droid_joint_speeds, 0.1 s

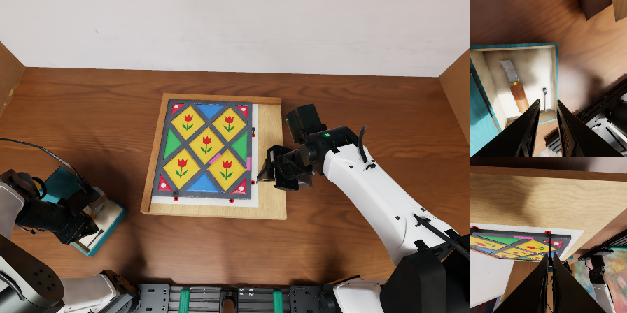R joints 19 91 67 -54 -29 109, 284 -77 139, 3 52 -85, -100 -1 -5, 7. L joints 43 89 51 -64 11 80, 165 364 63, -2 -26 -97, -57 -79 22, 22. Camera 48 -1 751, 43 -1 -90, 1 -100 2

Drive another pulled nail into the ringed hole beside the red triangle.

[0.05, 0.11, 0.09, 0.01, 0.01, 0.04, 1.00, 0.00, 0.00, 0.00, 0.00, 0.00, 0.00, 0.75]
